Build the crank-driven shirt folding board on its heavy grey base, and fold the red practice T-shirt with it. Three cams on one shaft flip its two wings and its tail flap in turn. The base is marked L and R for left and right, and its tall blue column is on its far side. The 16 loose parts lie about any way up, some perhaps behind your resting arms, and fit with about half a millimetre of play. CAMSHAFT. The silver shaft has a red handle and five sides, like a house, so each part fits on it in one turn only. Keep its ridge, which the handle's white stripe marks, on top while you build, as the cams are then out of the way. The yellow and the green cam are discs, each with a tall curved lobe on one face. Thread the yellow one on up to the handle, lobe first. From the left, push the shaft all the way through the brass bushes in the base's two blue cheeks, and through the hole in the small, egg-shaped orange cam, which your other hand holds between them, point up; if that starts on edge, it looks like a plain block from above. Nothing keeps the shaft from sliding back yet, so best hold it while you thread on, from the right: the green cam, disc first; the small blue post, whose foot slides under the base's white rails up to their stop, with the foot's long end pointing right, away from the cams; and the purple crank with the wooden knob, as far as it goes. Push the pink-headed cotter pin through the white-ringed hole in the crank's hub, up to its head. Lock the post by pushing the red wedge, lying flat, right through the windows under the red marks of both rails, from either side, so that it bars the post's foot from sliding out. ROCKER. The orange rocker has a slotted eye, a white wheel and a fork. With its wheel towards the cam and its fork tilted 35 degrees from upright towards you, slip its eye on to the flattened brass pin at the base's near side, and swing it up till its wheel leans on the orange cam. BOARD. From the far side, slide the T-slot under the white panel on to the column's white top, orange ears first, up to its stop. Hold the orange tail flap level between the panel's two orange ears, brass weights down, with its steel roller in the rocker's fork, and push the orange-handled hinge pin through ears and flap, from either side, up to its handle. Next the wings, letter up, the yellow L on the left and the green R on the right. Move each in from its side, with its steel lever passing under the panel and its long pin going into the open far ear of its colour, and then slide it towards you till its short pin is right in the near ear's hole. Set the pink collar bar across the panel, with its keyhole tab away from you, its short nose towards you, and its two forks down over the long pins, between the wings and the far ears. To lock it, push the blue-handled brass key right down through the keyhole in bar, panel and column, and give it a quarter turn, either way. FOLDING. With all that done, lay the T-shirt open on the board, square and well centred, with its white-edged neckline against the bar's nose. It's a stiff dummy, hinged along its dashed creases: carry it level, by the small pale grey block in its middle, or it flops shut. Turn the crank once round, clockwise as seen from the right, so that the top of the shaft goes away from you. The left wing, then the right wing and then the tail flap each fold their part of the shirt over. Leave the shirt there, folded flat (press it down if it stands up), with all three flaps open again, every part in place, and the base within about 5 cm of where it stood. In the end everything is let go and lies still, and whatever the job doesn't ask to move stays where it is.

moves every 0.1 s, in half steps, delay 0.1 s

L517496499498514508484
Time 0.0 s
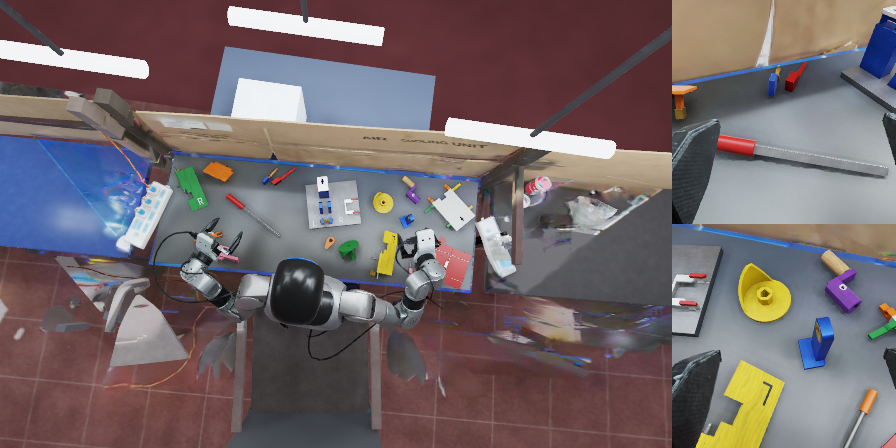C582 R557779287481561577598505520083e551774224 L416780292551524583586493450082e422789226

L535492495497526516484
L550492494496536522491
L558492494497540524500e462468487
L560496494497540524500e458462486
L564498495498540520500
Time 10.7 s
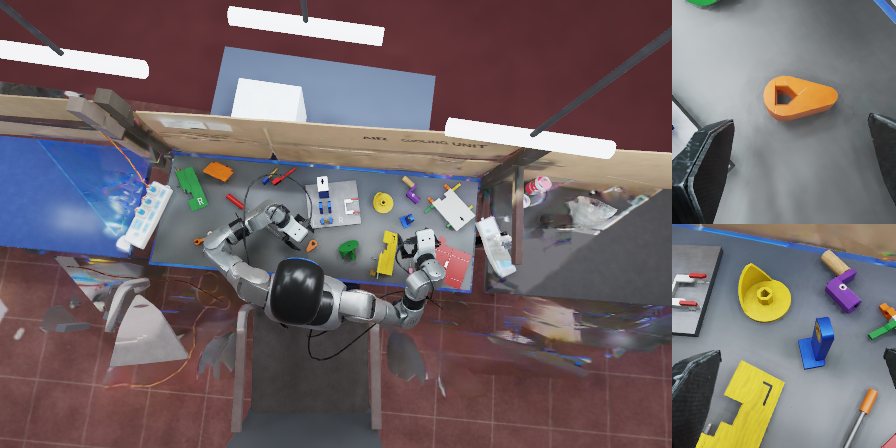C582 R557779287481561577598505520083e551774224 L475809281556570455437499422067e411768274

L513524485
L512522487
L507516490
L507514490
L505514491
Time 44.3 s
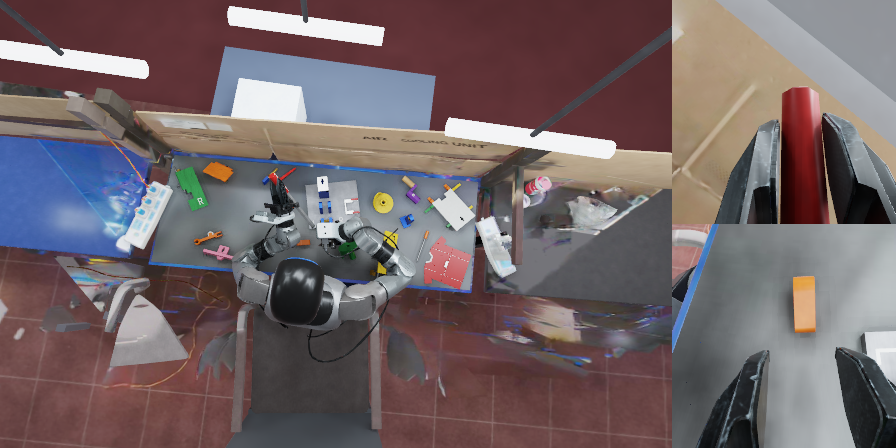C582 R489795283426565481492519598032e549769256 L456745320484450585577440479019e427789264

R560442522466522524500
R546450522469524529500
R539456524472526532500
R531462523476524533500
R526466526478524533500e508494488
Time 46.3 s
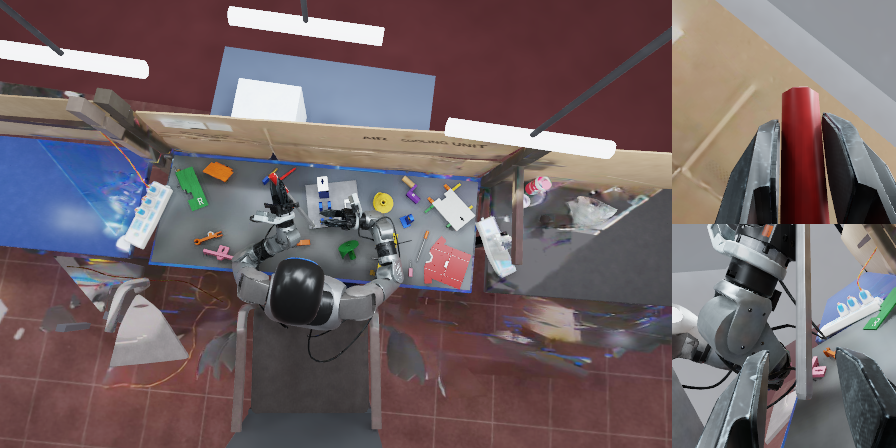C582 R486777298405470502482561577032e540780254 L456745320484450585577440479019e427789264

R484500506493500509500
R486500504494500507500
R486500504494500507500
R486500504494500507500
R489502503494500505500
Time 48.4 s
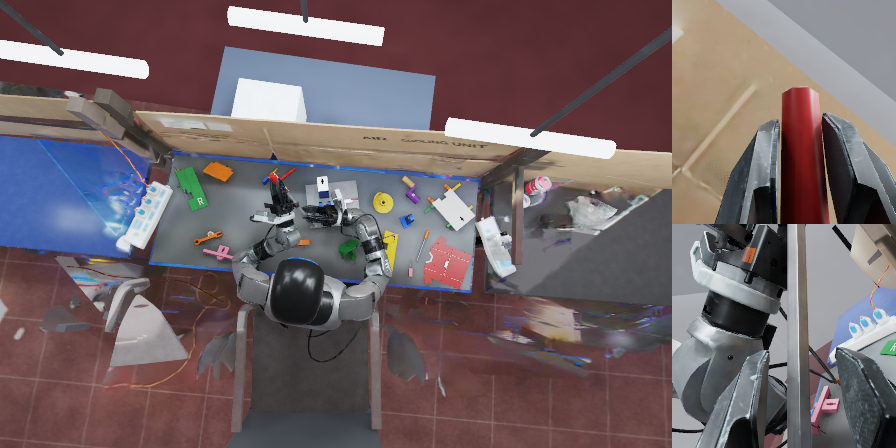C582 R472773300407463503478563574025e532783257 L456745320484450585577440479019e427789264

R493496496499498502468
R497498497499498502482
R497500497500498500490
R497500497500498500490
R497500497500498500490
R497500497
R497500497
R497500497
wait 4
L500500500500500500517
L500500500500500500517
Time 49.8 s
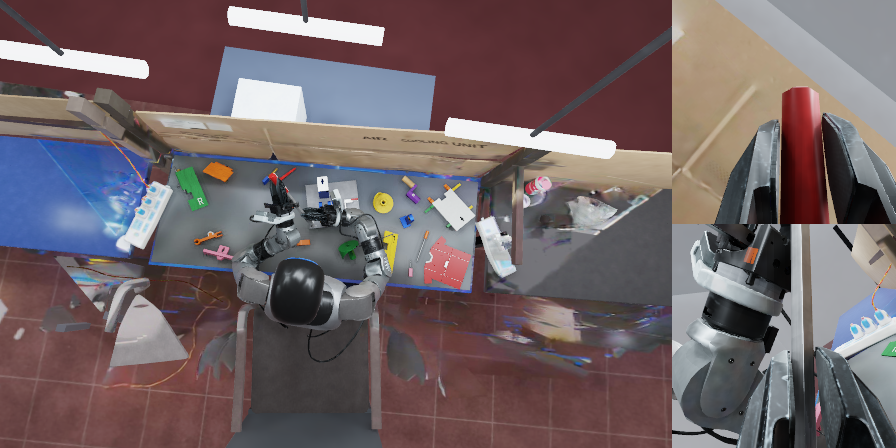C582 R472772300407463503477563575011e532783257 L456745320484450585577440479020e427790263

L503510484500500500514
L507520469
L511530449
R503498503 L509532438
R503498503 L508520450506506514500
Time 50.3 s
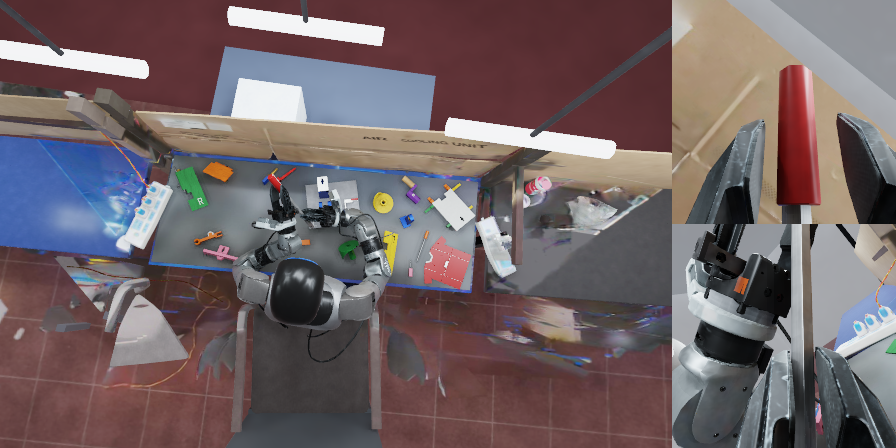C582 R471772299407463502476563574011e532782258 L457749313484451586577440480034e425790259

R503498503 L506506466513514529500
R507486521508504486490 L504500478516520538500
R512472539518504472490 L501502484514522537500
R520474547521504462490 L497506489511522534500
R525486545518504459490 L494508492511520534500
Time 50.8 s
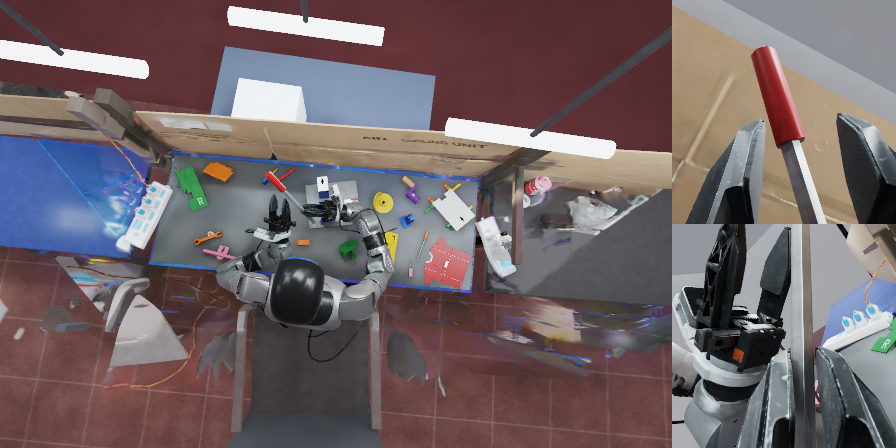C582 R472768304403475498484558580011e535778262 L458750308511440580586466463034e413784254

R529500544516506459490 L491512495513518535500
R530500540517506457490 L490512499512518537500
R534506533517506457490 L485514502512518537500
R536508527517506457490 L484516504512518537500
R539510524518506459490 L482518505513516535500
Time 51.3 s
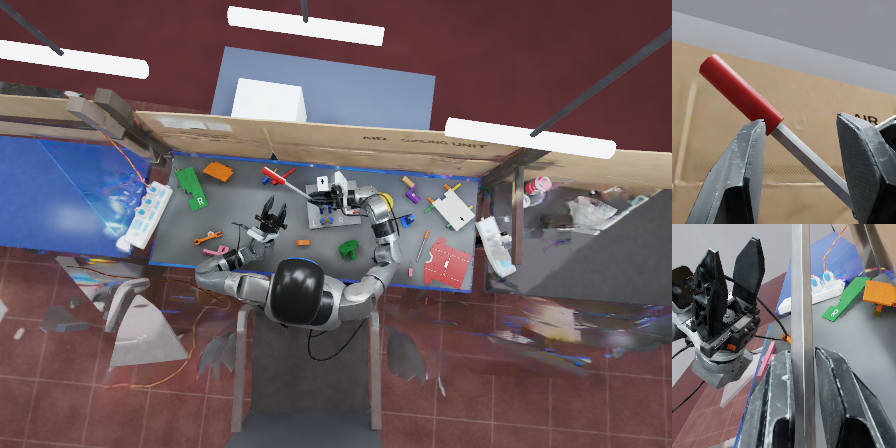C582 R479767312401511500505547588011e540765269 L457753307544441567584500445034e403771254

R540508522518506457490 L483520508512516537500
R537510515518506457490 L483522510512516537500
R538510511520506458490 L480522511512516537500
R538514507520506458490 L480526513512514537500
R538514505521506456490 L482526513512514539500
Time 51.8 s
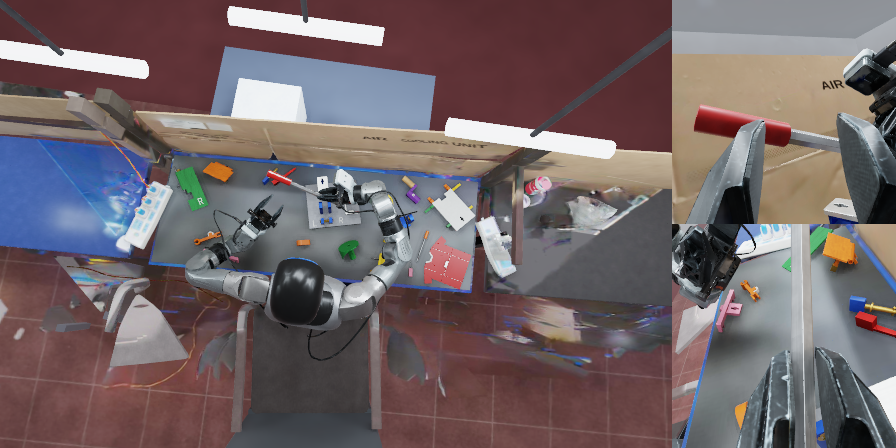C582 R486769313408538504517532593011e544757270 L456757307567449553571527435034e400763257

R535514500521506456490 L482530513512514539500
R535516495523506457490 L481532515512514539500
R532516490523506457490 L482534518514514539500
R532516489523506457490 L482534520514512539500
R528518483523506457490e514488487 L482536520514512539500
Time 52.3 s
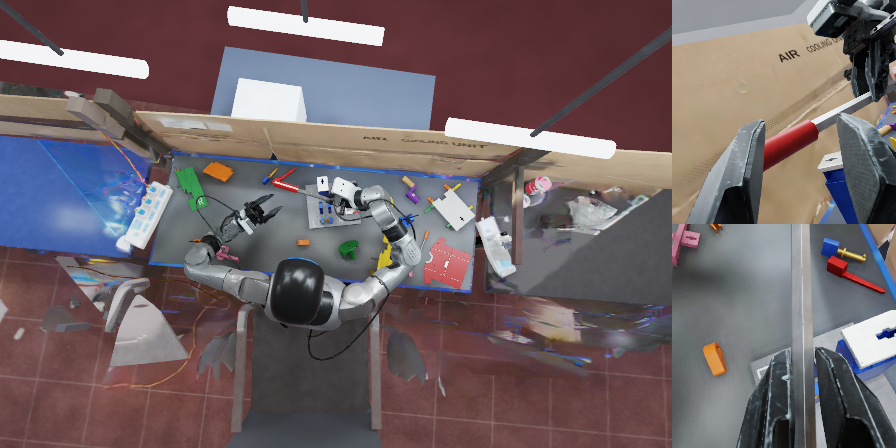C582 R492773310424564512525511596011e548752267 L455764308588467536548553430034e401760261

R527520479525508457490e512492489 L484538518514512539500
R522518475525508457490 L486538519516510540500
R522518473525510457490 L488540519516510540500
R515510484516508473490 L487526517509504526500e507514506
R511500497510506488490 L491524516510504522500e507518504
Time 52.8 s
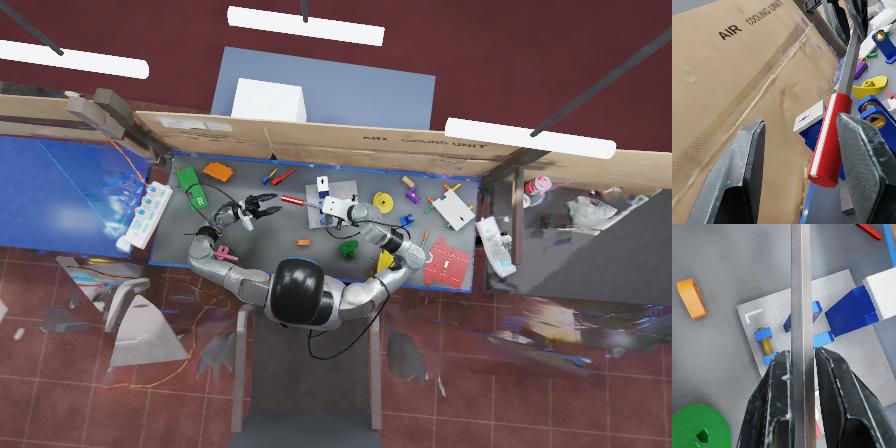C582 R495778301447582523525489596011e550750266 L456773309598491520520570431034e403761266

R509494511506506500490 L493518519510504522500
R508492515504506501490 L494516521514504525500
R506492514504506501490 L491518516510502522500
R506492514504506501490 L492516514508500517500
R506494514504506501490e506488495 L494510515507500512500
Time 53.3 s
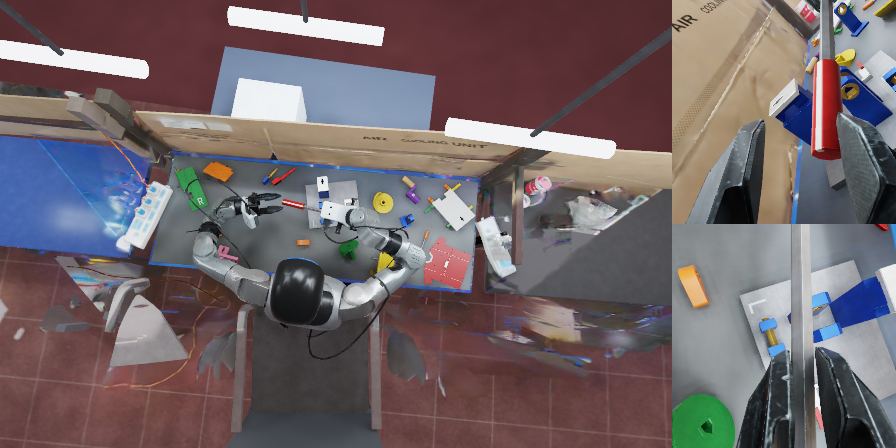C582 R495778301449582524525488596011e550749266 L457779310599506512503576435034e405764268

R508494515504506501490e506486493 L494506513507500510500
R505494512503506503490 L495504511506498508500
R504494514503506503490 L493506510506498508500e502510499
R506492514503506503490 L493504510506498508500e502512499
R506492514503506503490 L491500516507496506500
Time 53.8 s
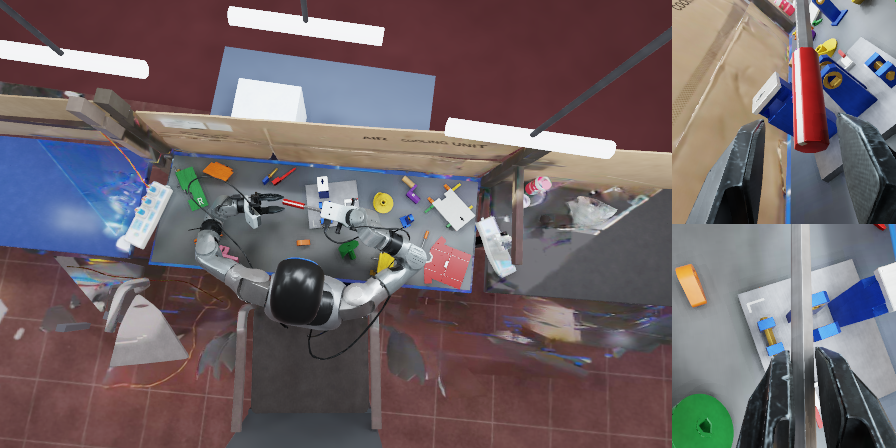C582 R495778301449582524524487596011e550748265 L458782310599512508496577437034e406765269

R506494514503506503490 L489496516505496504500
R508494515504508501490 L490494514504494501500
R508494515504508501490 L490488512502494499500
R508494515504506501490 L490486512503494497500
R506492514503506503490 L490490512502494499500
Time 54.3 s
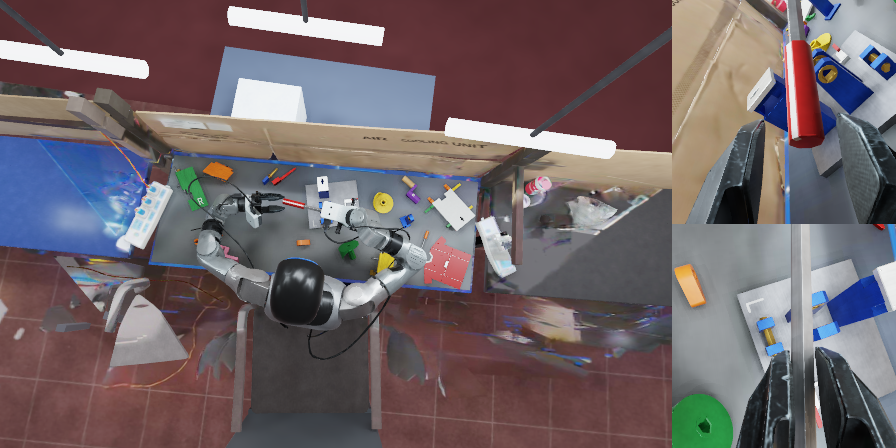C582 R495778301449582524525487596011e550748265 L458783310599515507493578438034e407766270

R506492514503506503490 L490488512502492499500
R506494514501506502490 L490488514503492497500
R506494514503506503490 L490490512502494499500
R506494514503506503490 L490490512503494497500
R506494514504506501490 L490488512503494497500
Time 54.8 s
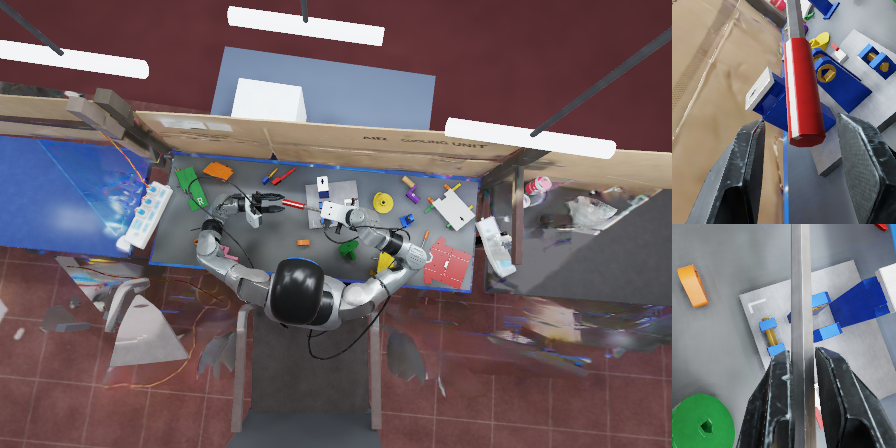C582 R495778301448582524524488596011e550748265 L458783310598516507492578438034e407766269

R508494515504506501490 L490486514503492497500
R508494515504508501490 L490488514503492497500
R508494515504508501490 L490486512503494497500
R506494514504506501490 L490488512502494499500
R506492514503506503490 L490490512502494499500
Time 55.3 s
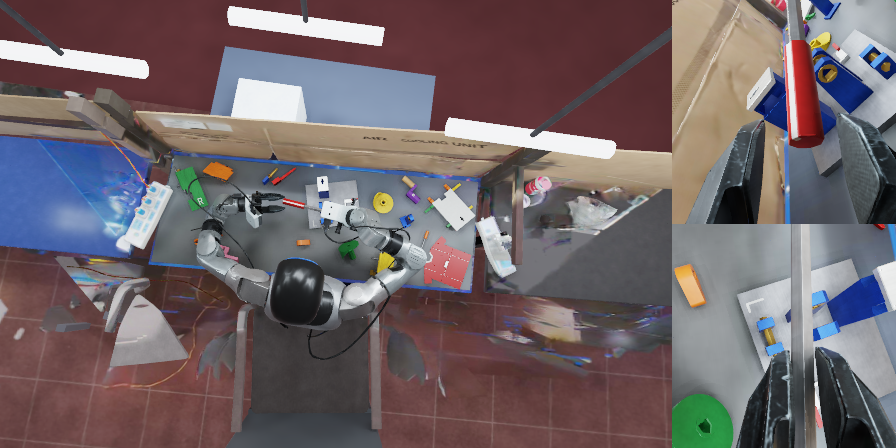C582 R495778301449582524525487596011e550748265 L458783310598516508492578438034e407766269

R504492514503506503490 L490488512503494497500
R504492514503506503490 L490488512503494497500
R506492514503506503490 L490488512503494497500
R506492514504506501490 L490486514503492497500
R506492514504506501490 L490486514503492497500
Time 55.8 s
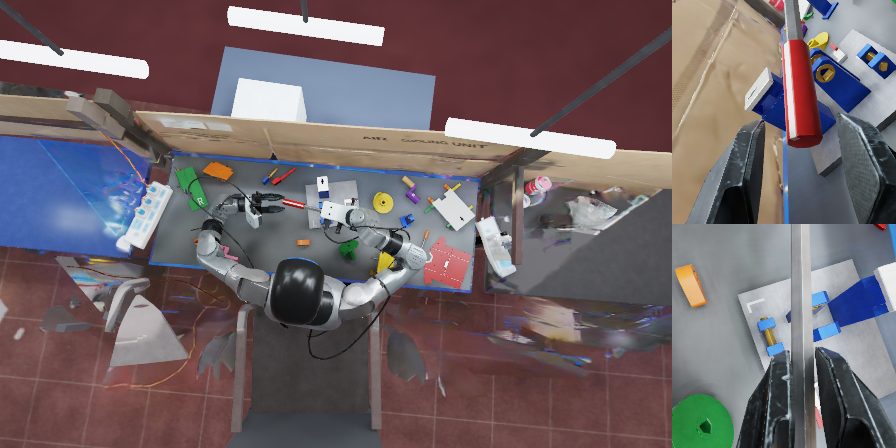C582 R495778301449582524525487596011e550748265 L458783311598516508493578438034e407766269

R506492514504506501490 L493488510501494496500
R506494514503506503490 L493492509
R506492514503506503490 L493492509
R505494512503506503490 L493494509
R505494512 L494494507
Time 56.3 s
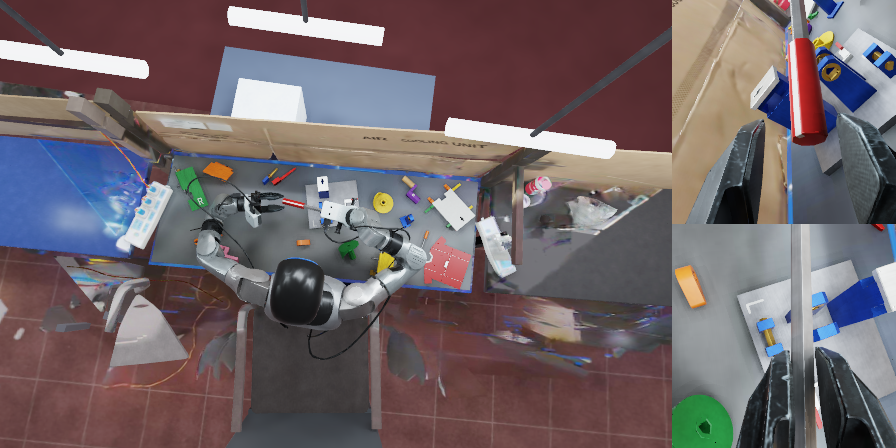C582 R495778301448582524525487596011e550748265 L458782311599515509494578438034e407766269

R505496510 L493492509
R505496510 L494492507
R505496510 L494494507
R506496508 L509498505502494499500
R506496508 L522502502502492499500
R506496508 L530508498502494499500
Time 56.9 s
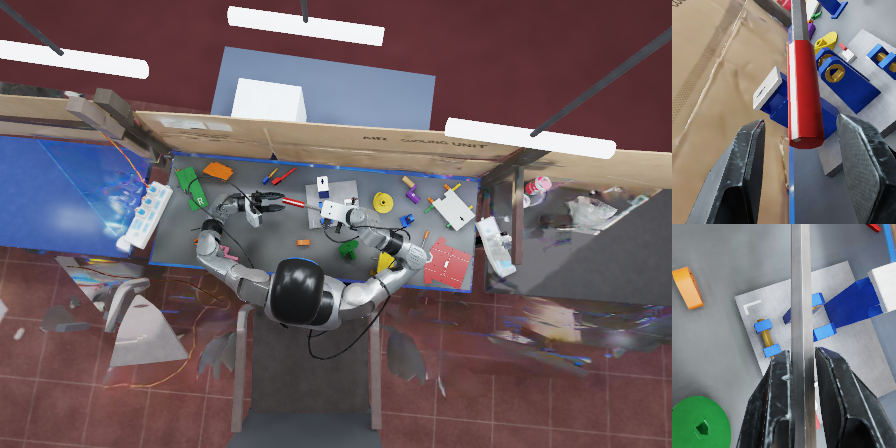C582 R495778302448582525526487596011e550748265 L460782311599513510496578438034e407766269

R506496508 L518504501
R505496510 L515498506
R505498510 L512496508
R506498508 L512498508
R506498508 L510496509
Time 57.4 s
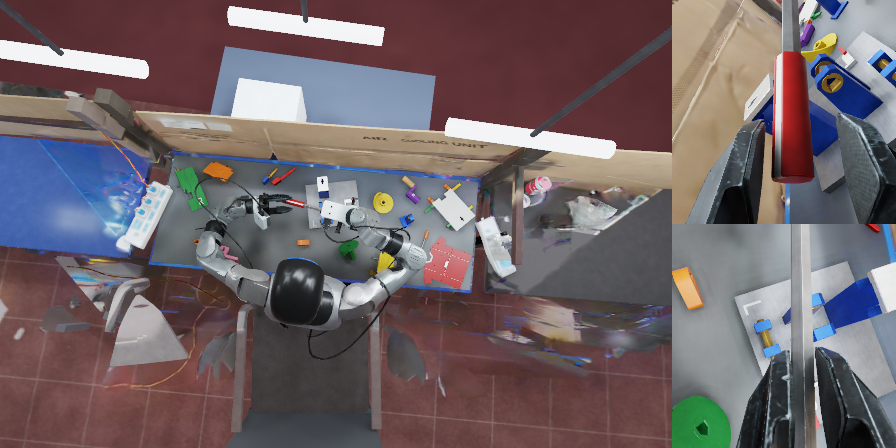C582 R495778302448582525526486596011e550748265 L464784310598514511496578438034e406767268

R506498508 L508496509
R506496508 L508494509
R506496508 L508492509
R506498508 L508492509
R505498510 L507492510
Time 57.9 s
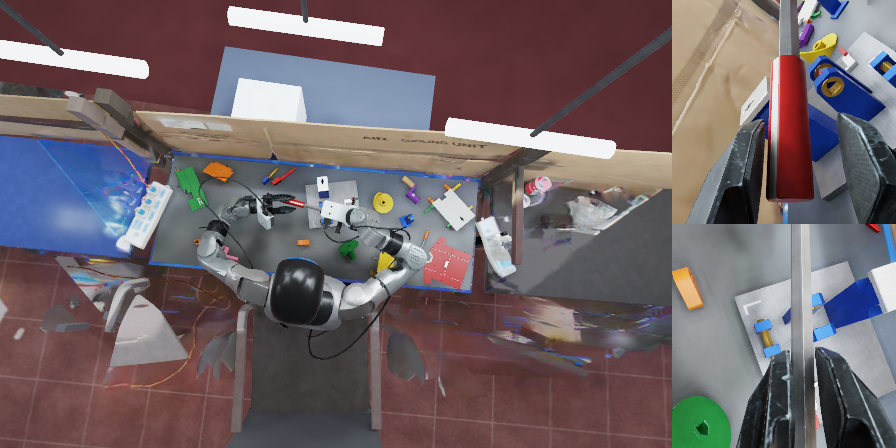C582 R495778302448582525526487596011e550748265 L467785311598514511496578438034e407767269

R505496510 L504492509502496499465
R506498508 L500492508502496499465
R505496510 L496496505502498501479
R504496509 L496498505502498501481
R503496511 L494498505502498501481
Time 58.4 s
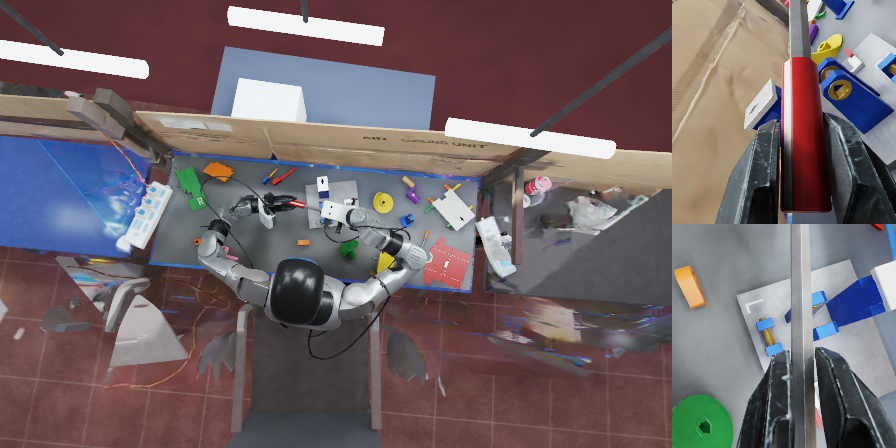C582 R495778301448582525526487596011e550748265 L468784311598513512497579438019e407768269

R503496511 L494498505502498501481
R504496509 L494498505
R505496510 L497498503
R505496510 L497496503
R505496510 L497496503
R503494511 L495498503
R503494511 L494498505
R504496509 L494496505
R504496509 L494498505
R504494509 L494496505
R504494509 L494496505
R504494509 L494496505
R504494509 L494496505
R504494509 L494496505
R504496509 L495498503
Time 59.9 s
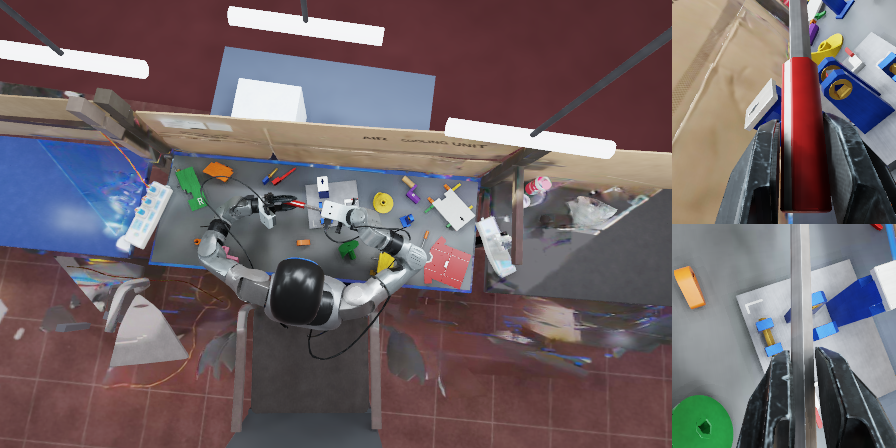C582 R495778301448582525526487596011e550748265 L468784311598513512497579439019e407768269

R504498509 L497498503
R504498507
R505498506
R505498506
R505498506
R505500506
R505500506
R501500502500500500517
R500500500500500500517
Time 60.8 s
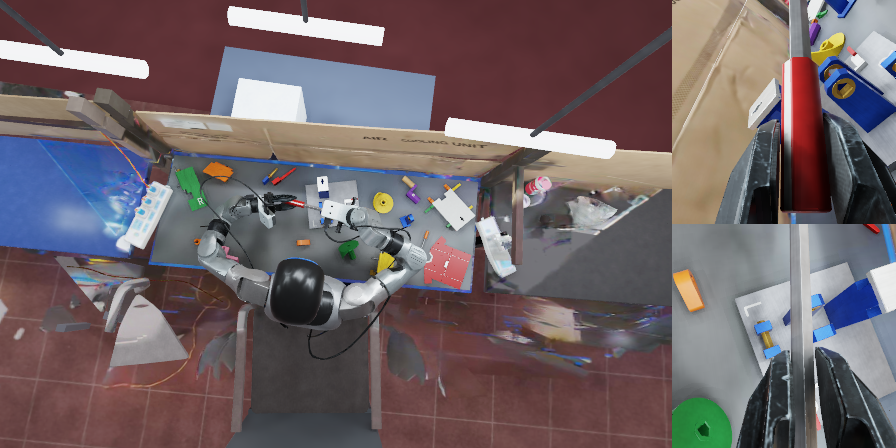C582 R495778302447581526527487596013e551747265 L467783312598513512497579439019e407767269

R510486493500500500513
R517474484
R528458475
R529448473496494499500
R538452497505506506509
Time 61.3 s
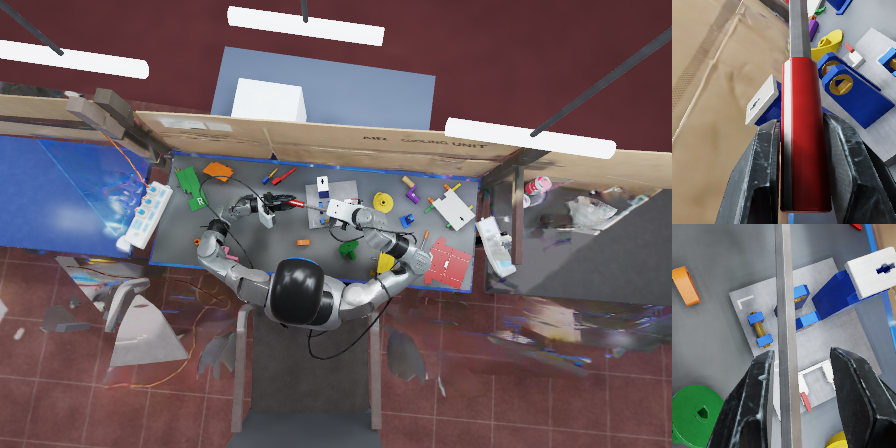C582 R501770301449581529529485595026e553745261 L467784312598514513497579439019e407767269

R543462523515518513509
R555482539516530515505
R563490543517532513500
R544496527512522510500
R544508521508520509500
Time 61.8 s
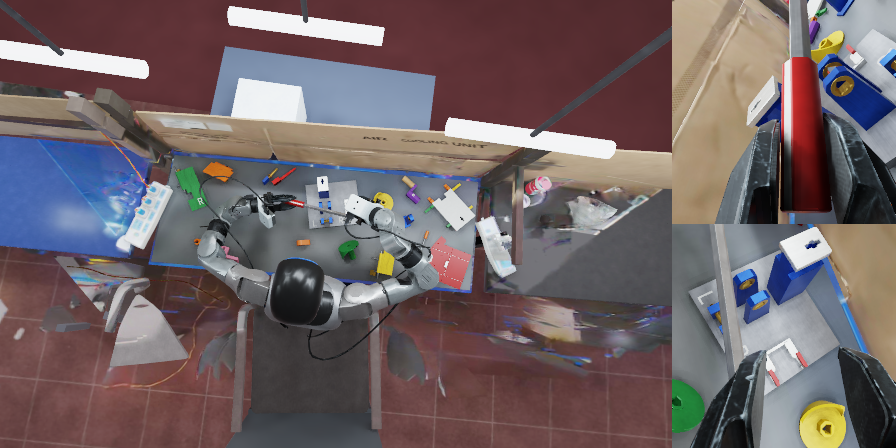C582 R513766307450573546548479585035e558744252 L467784312598513512497579439019e407767269

R553522519506524508500
R555528518504524507500
R553530517506524508500
R554538515506526508500
R553544511504526507500
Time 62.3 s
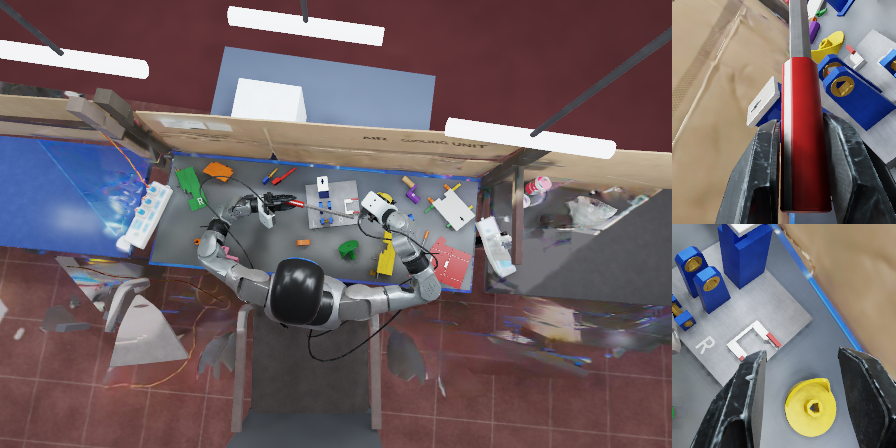C582 R525774311456569557565481574035e559749244 L467784312598513512497579439019e407767269

R547544509505526510500
R544550504507526512500
R539548503505524512500
R535548500507524512500
R535554500506528514500
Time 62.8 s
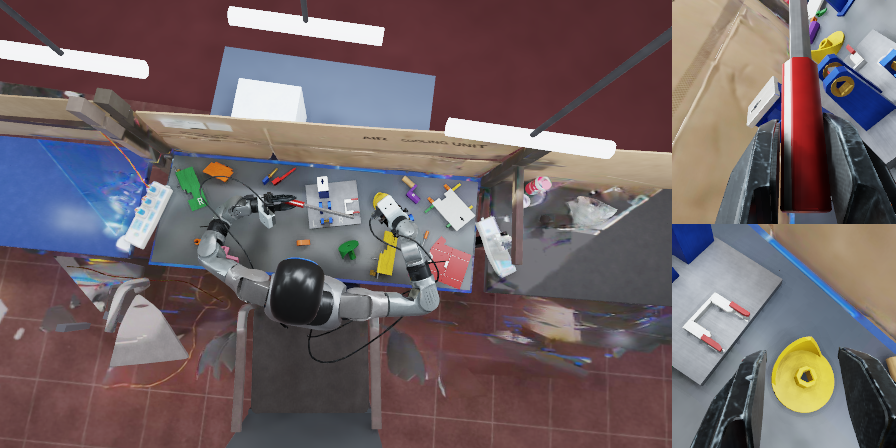C582 R536786312463564568581485557035e559756236 L467784312598513512497579439019e407767269

R526548495505522512500
R520540495505520512500
R517542492505520512500
R513548489502520513500
R506528493502512507500
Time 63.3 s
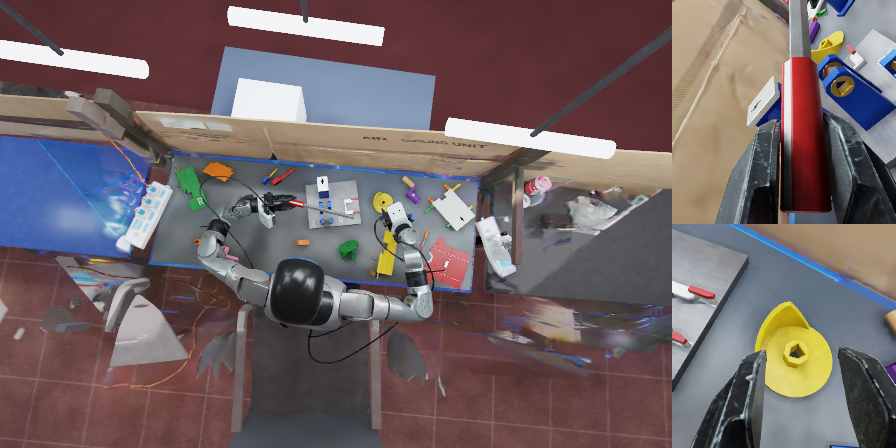C582 R542797310472558576592493540035e557764231 L467784312598513512497579439019e407767269

R500522492502508507500
R495524488502508509500
R495528488500508508500
R495522490500506506500
R495520490500504506500
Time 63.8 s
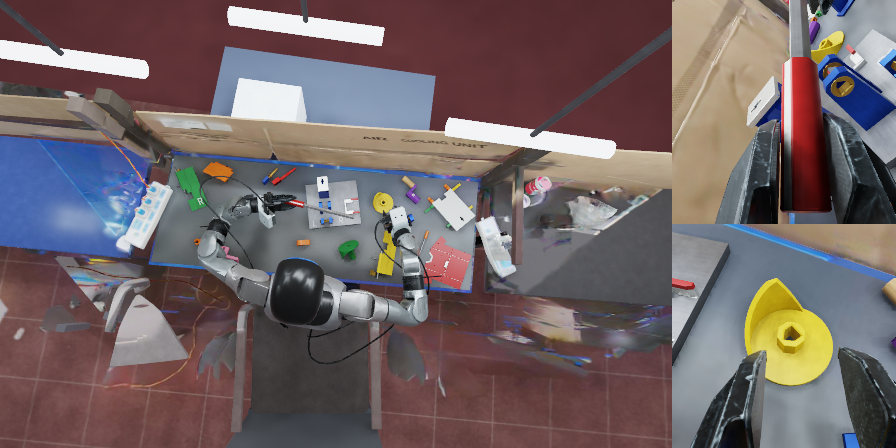C582 R544801310476555580595496531035e555769228 L467784312598513512497579439019e407767269

R491522489498502506500
R491520489498502506500
R489520488498502506500
R489520488
R488514492
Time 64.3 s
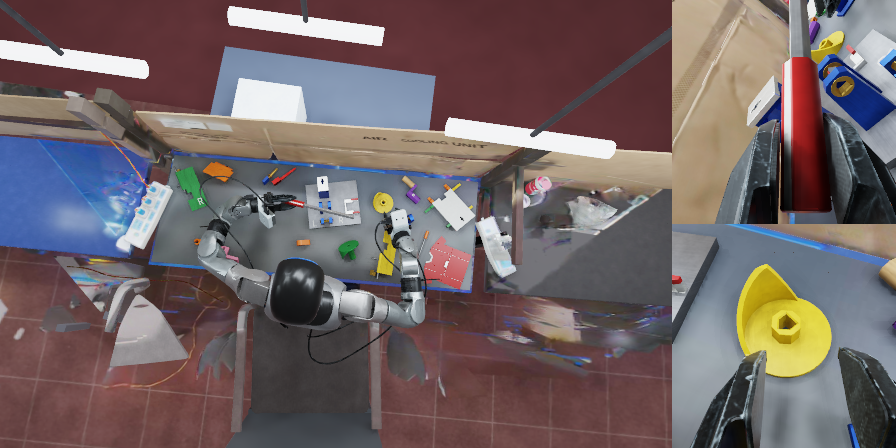C582 R544804309478554581597499526035e553771226 L467784312598513512497579439019e407767269

R488510492
R486508492
R484506491
R484508491
R484508491
R483506493
R484506491
R486506492
R484506491
R483506493
R485506494
R483506493
R483506493
R483506493
R483506493
R483506493
R483506493
R483506493
R487504494
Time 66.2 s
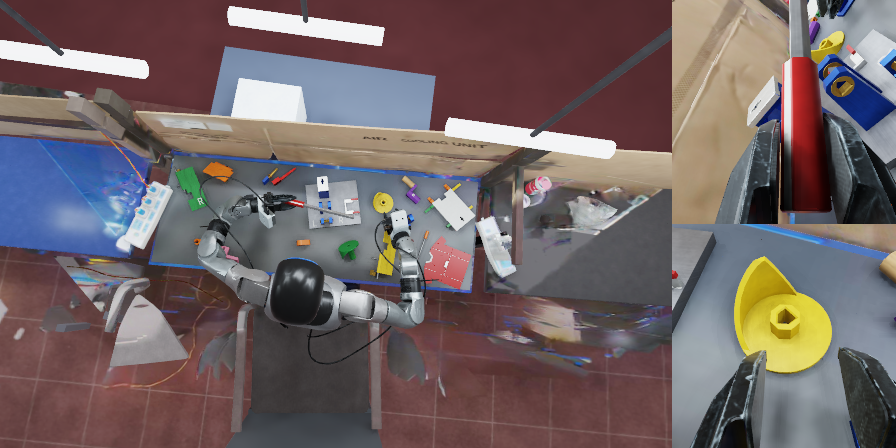C582 R544805308478554581596500526035e553771226 L467784312598513512497579439019e407767269

R491502495
R494500498
R496500499
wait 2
R492512514
R486520525
R490524528
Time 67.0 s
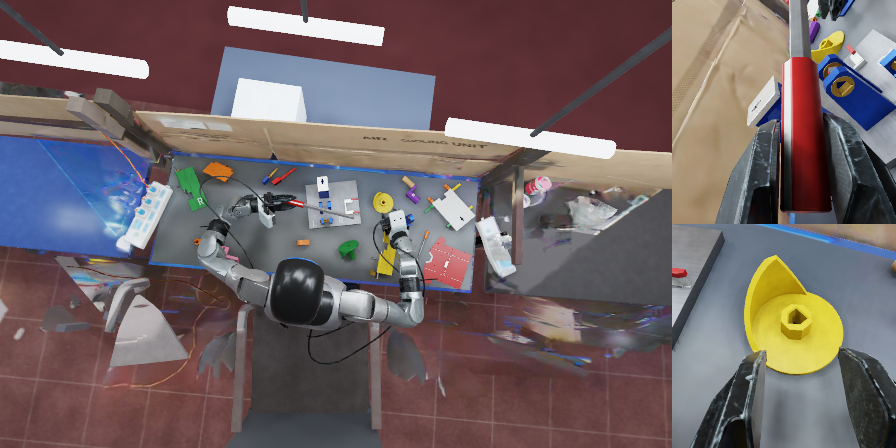C582 R542806310476554581596500528035e552772228 L467784312598513512497579439019e407767269

R496522522
R496520520
R497516518
R499512512
R499510510
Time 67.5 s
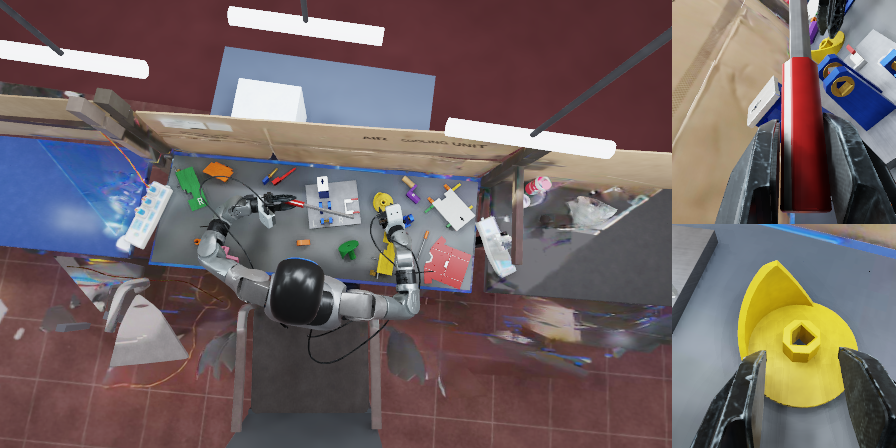C582 R541810314477555581596500527035e551775233 L467784312598513512497579439019e407767269

R496508513
R496506515
R496506513
R497506512
R498504508500500500465
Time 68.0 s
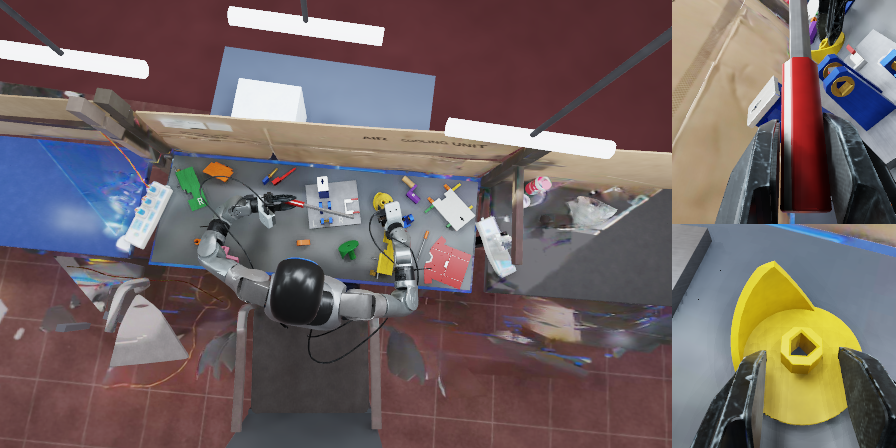C582 R540812317477555580596500527035e550776235 L467784312598513512497579439019e407767269

R499500504500500500465
R497498503500500500479
R497498503500500500480
R497498503500500500480
R497498503
R495498503
R496498501
R496498501
R496498501
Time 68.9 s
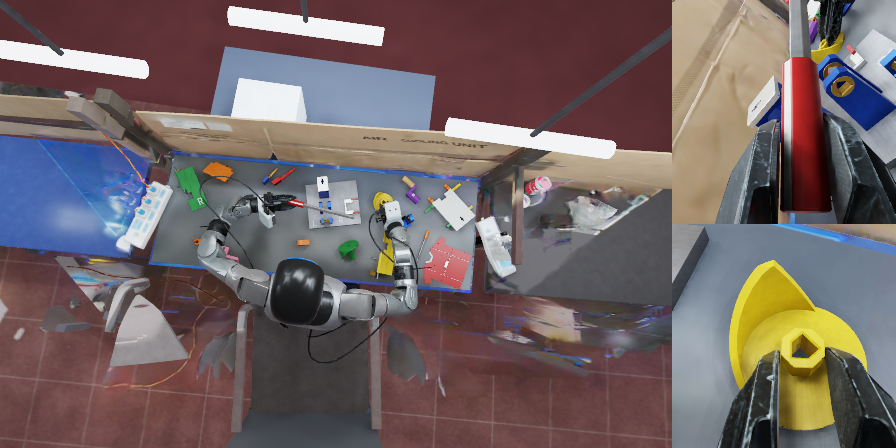C582 R540812317477555580596500527021e550776235 L467784312598513512497579439019e407767268

R498498501
R498498501
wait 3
R499478502 L510488501515494500490
R500456500 L522474502530488498490
R502438486498494487490 L532474499539486503490
R505428474498490472490 L535472500542484506490
R507432467493486465490 L535472502544482506490
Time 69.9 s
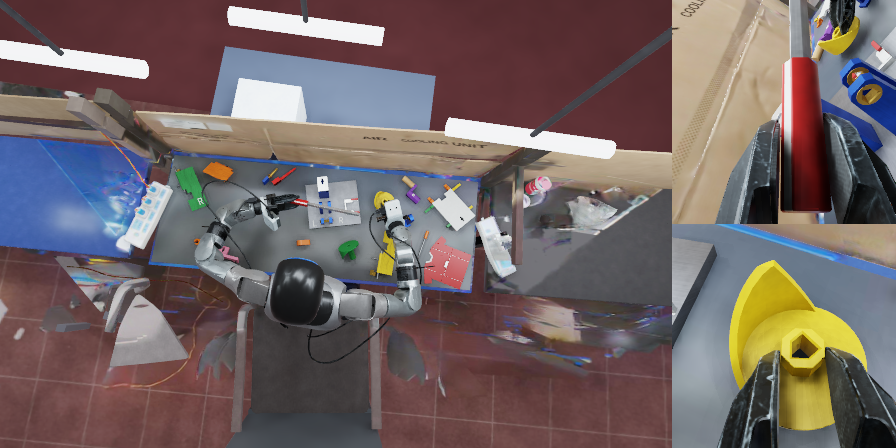C582 R541804315480558579595492531021e553771235 L472779312597509523503589454019e405767266

R507434469493486465490 L535470500546482507490
R517432476494486463490 L535468500546482507490
R521434477492486462490 L535466500546482507490
R528434483492486462490 L537466502546482505490
R530430490494486463490 L537466500546482505490
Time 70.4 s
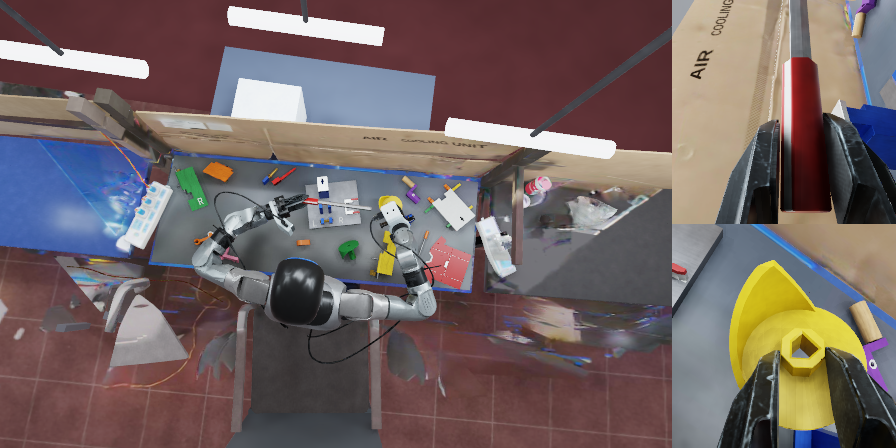C582 R545788309490568572582465545021e559754233 L481771312593501538503599488019e405770263

R533432495494486463490 L537466500544480504490
R538432497495486461490 L539464501544480506490
R541434501495488461490 L541466501544480506490
R546432507497488460490 L544468500546480507490
R546434513497488462490 L544468500546480507490
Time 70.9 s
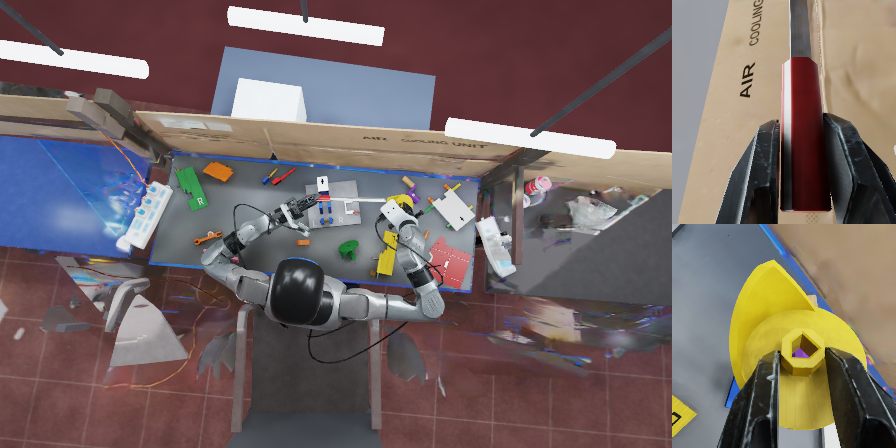C582 R551773308501574568562446557021e560740235 L490763312587490548501598519019e411777266

R551444512495488461490 L546468501546480507490
R554448515495490461490 L550468500546480507490
R556456514491490458490 L552470500544480506490
R553458517491490458490 L553470503546478505490
R553464517492492456490 L555474505544478506490
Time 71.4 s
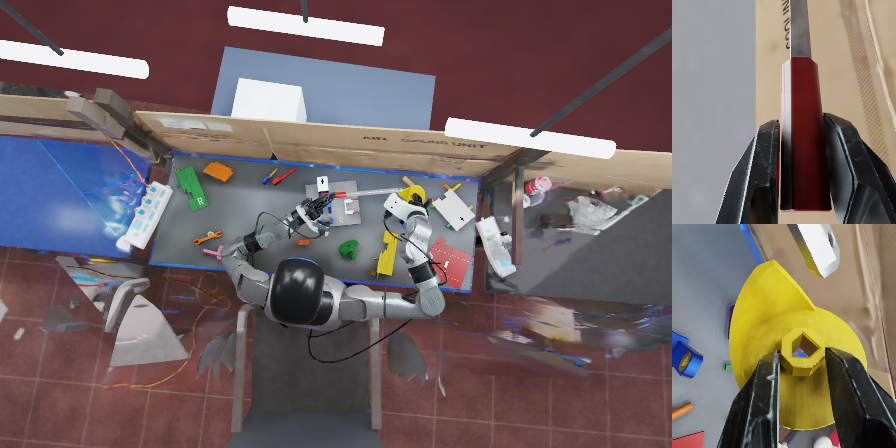C582 R557762312512574566539435565021e559734238 L501757313581477554494589546019e422783270

R550466521492492456490 L559476506546478507490
R545468523493492459490 L559476505544480506490
R537476517496496472490 L541484501532484505490
R534480518496496470490 L520492497518492503490
R529476523495494465490 L504496495508496500490e499492510
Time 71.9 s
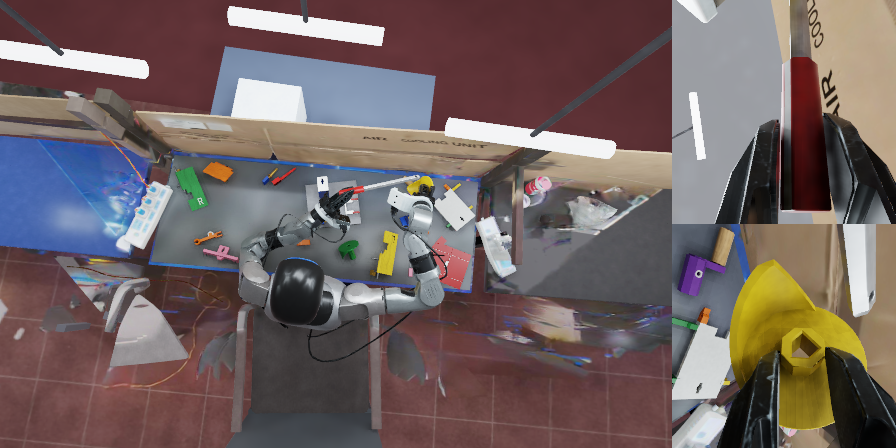C582 R563757316525573564515432572021e559736244 L511753315576468556485575564019e434785275

R523478521500496473490 L502492492507498498490e497490512
R524484519497496474490 L500490492
R520486518497496474490 L502494492
R516482523497494474490 L500492492
R515488519498496477490 L500490494
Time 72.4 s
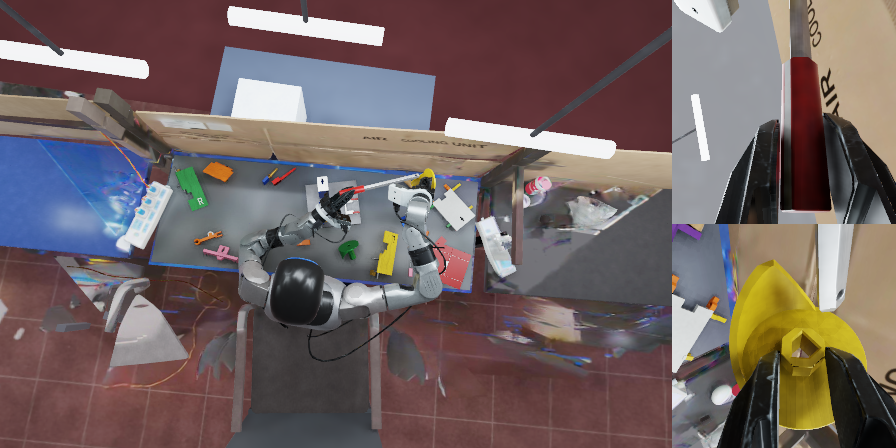C582 R564755321534569564495433574021e558736248 L511753315576467556484574565019e434784276

R514490517499498481490 L500490492
R511492513500500485490 L500490492
R509490513501500488490 L500490492
R509490511501500488490 L500490492e497490510
R509490511501500488490 L500490492e497488512
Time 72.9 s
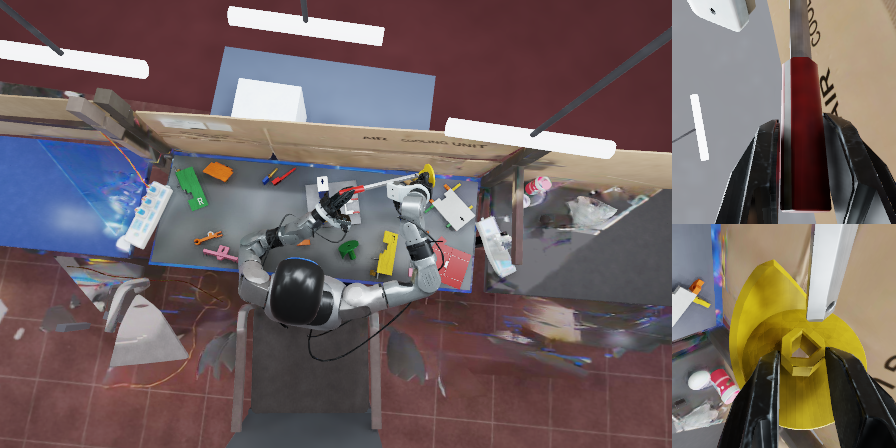C582 R564755324538567564485436575021e557737251 L511753315576467556484574566019e434784276

R507490510501500488490 L502492494
R509490507502502492490 L502494494
R509488505 L502494494
R510488503 L499494496
R510488503 L499494496
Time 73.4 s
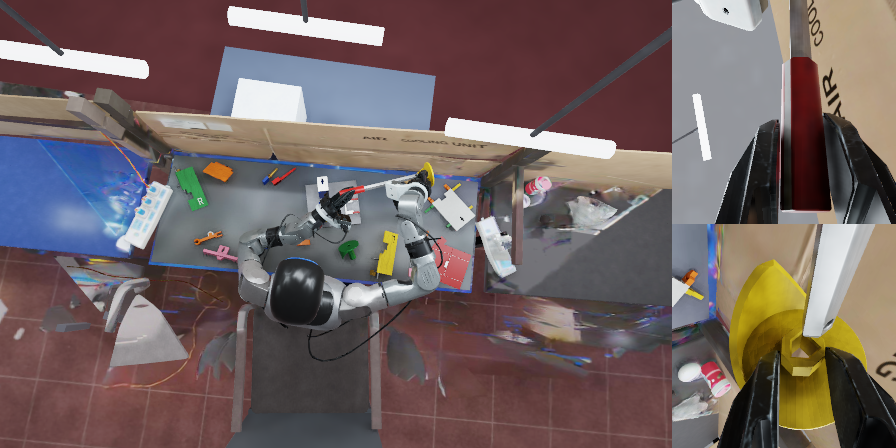C582 R563755325541565564481438576021e557737252 L511753314576466556484574566019e433782278

R510488503 L499494496
R510488503 L500494494
R510488503 L500494494
R510490503 L501494496
R510490503 L501496496
R508492502 L501496496
R506492502 L501496496
